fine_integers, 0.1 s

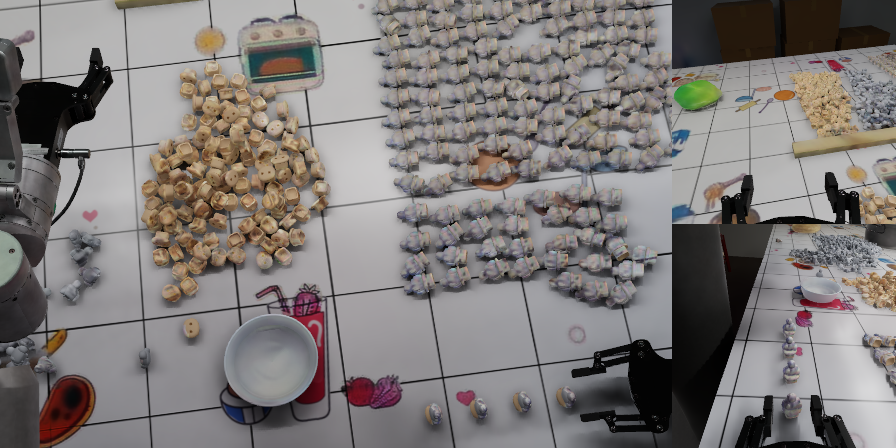R 194 -238 33, 1 96 -29, 100 1 6, 36. L 563 247 148, 95 -11 -29, -12 -99 -4, 70. Camera 126 27 874, 31 -4 -95, -13 -99 0
19377,-23812,3286,-13952,-14707,-11057,3598,56307,24715,14827,24809,-1865,18452,7000

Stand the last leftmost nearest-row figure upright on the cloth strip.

19471,-25890,6537,-13979,-14711,-11104,3670,56307,24715,14828,24808,-1865,18452,7000
